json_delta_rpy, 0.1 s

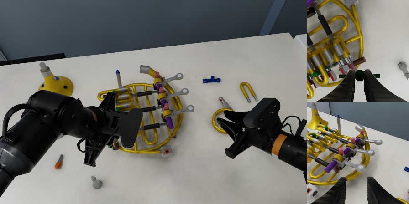R 266 -191 199, 76 49 -42, 54 -84 1, 24. L 273 86 186, 16 -23 -96, -88 41 -24, 11. Camera -5 37 736, 54 -9 -83, -17 -99 0

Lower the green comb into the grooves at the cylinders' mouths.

{"left": {"position": {"x": 13.2, "y": 0.0, "z": -6.2}, "rotation": {"roll": -4.3, "pitch": 3.4, "yaw": 3.7}, "grip": 0.00}}
